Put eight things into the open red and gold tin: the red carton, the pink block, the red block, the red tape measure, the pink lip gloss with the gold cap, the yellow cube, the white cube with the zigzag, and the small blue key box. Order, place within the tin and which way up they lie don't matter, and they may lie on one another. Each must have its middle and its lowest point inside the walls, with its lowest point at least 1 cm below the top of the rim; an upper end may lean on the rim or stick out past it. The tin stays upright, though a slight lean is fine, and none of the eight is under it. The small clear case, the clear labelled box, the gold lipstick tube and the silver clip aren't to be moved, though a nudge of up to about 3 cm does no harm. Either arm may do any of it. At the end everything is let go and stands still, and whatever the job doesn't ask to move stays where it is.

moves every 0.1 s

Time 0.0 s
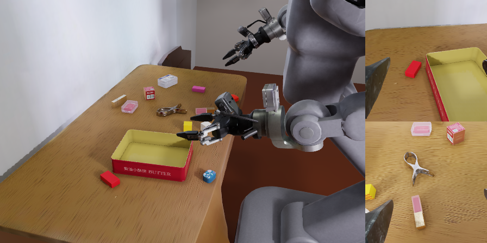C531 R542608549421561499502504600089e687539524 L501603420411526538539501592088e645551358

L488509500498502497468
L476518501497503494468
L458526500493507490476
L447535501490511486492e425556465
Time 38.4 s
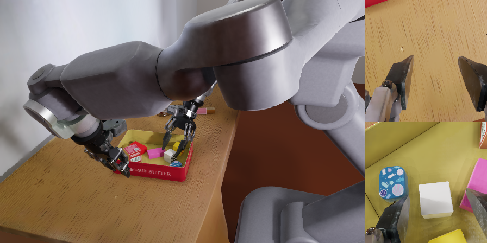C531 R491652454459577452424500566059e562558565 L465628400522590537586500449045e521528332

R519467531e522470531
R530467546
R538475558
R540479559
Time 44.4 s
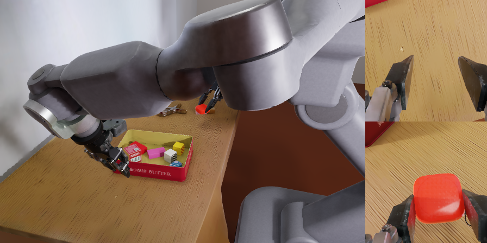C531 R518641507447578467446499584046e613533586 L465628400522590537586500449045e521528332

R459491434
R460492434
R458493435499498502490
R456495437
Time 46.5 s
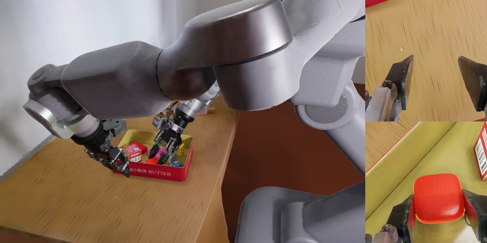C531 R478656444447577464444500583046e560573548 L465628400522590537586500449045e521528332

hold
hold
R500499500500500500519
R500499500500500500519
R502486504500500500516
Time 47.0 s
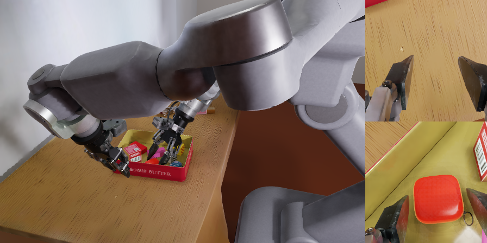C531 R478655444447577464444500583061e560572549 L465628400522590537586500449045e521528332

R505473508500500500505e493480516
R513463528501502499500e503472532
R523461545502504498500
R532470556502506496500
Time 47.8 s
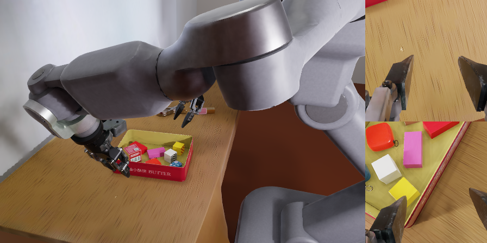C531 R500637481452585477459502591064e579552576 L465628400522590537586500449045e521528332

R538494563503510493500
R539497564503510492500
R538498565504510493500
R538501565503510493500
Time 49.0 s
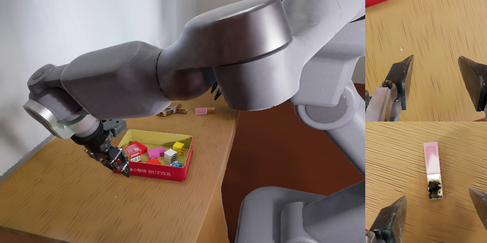C531 R534640537467594496487500599064e620522587 L465628400522590537586500449045e521528332

hold
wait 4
R489511500500500500481
R477522500500501500481
R477532498500501500486
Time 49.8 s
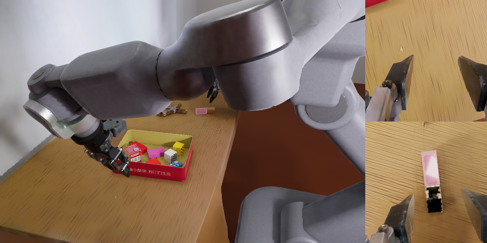C531 R530644537467594496488500599049e616525588 L465628400522590537586500449045e521528332

R484536498
R494533499
R499526499
R501514499
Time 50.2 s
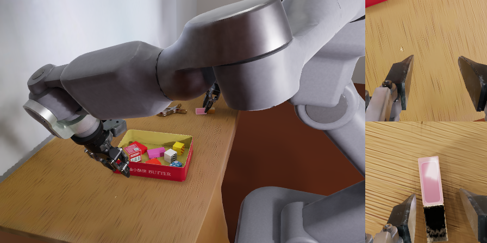C531 R526656537467594497489499599046e609533587 L465628400522590537586500449045e521528332

R501505499
hold
hold
R499500499500500500462
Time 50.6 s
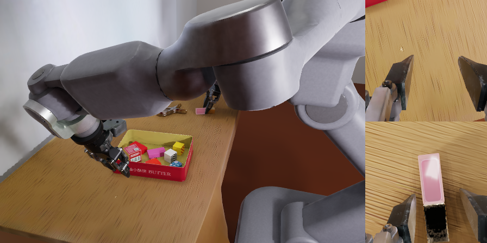C531 R526657537467594497489500599041e608533587 L465628400522590537586500449045e521528332

R499500499500500500462
R500501500500500500472
R500501500500500500489
R499487498500500500489
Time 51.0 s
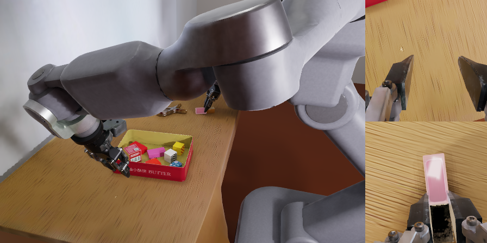C531 R526657537467594497489500599019e608534587 L465628400522590537586500449045e521528332

R498474496500500500489
R484463477500499501490
R473460460500497501490
R462464439498494502490
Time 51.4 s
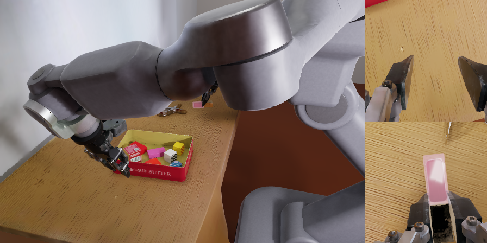C531 R522646530469595497488499599019e606534587 L465628400522590537586500449045e521528332

R459470435498494502490
R459476432499493502490
R458478433499492502490
R459482434499492501490e430513473
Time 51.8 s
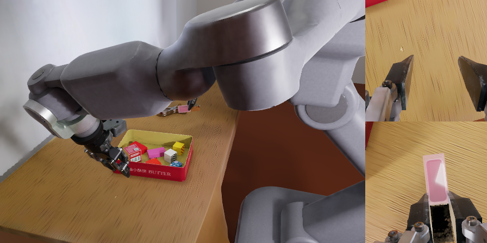C531 R505637501469595493479500598019e580545579 L465628400522590537586500449045e521528332

R458483436500493502490e429507468
R458488436500493502490
R459492435500494501490
R463507440500495500490
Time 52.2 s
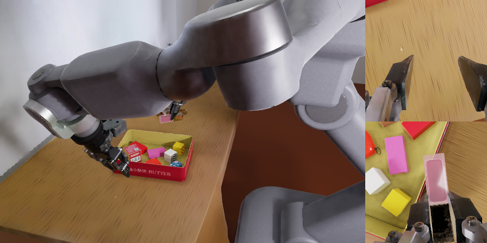C531 R490633476468594490470500595019e555549564 L465628400522590537586500449045e521528332

R464517443500495501490e452506452
R479533466e469504466
R489542485
R498539499
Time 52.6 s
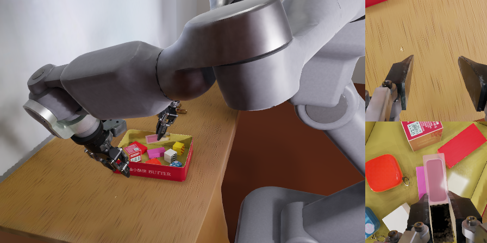C531 R481646463467594489467499594019e544552552 L465628400522590537586500449045e521528332

R502531500
R501515500e493493497
R502506500e493489499
R498499501
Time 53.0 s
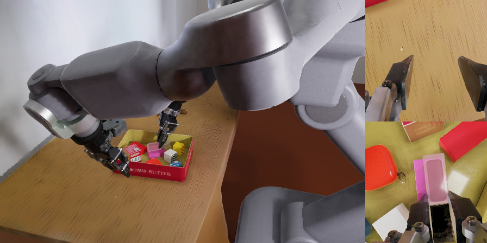C531 R482651463468594489467499594020e543552550 L465628400522590537586500449045e521528332

hold
hold
hold
R500500499500500500519
R500499499500500500519
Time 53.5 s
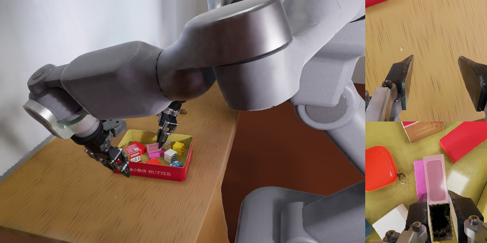C531 R481651463468594489467499594027e542551550 L465628400522590537586500449045e521528332

R502487499500500500516e491480502
R503475499500500500505e489471504
R505458495
R512450492
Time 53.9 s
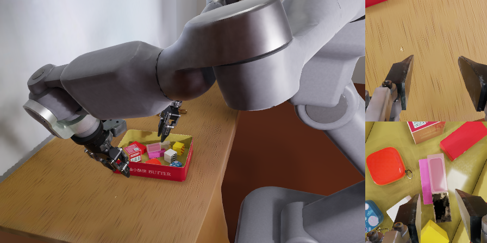C531 R483643463469595490468499595037e539544551 L465628400522590537586500449045e521528332

R514456489
R513467489e494478502
R508484493e495484500
R502493498
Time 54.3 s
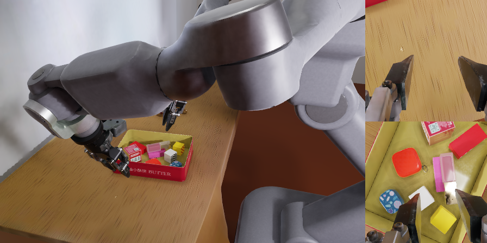C531 R488630459468594489467500594037e537536552 L465628400522590537586500449045e521528332

hold
hold
hold
hold
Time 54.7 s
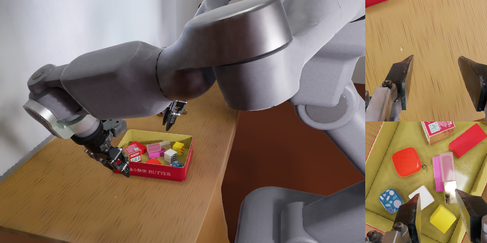C531 R488630459468594489467499594037e537536552 L465628400522590537586500449045e521528332

hold
hold
hold
hold
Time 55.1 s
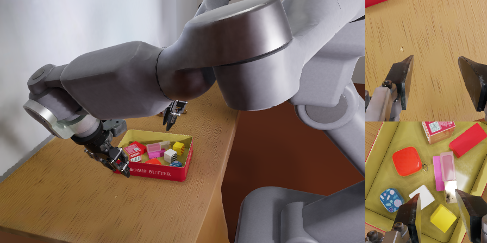C531 R488630459468594489467499594037e537536552 L465628400522590537586500449045e521528332

hold
hold
hold
hold
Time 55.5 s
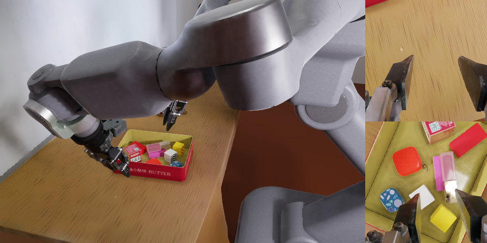C531 R488630459468594489467499594037e537536552 L465628400522590537586500449045e521528332

done
